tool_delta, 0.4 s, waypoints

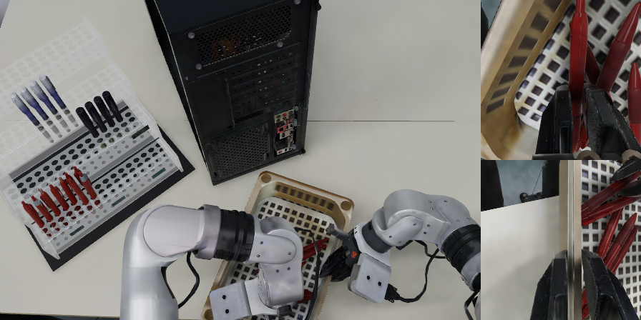R 87 792 190, -58 76 -30, -81 -49 33, 9. L -9 801 143, -10 100 -1, -22 -2 98, 9. Camera 868, -6 89 45, 100 7 0

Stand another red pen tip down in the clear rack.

R500499500501500500491 L504499459501500500491
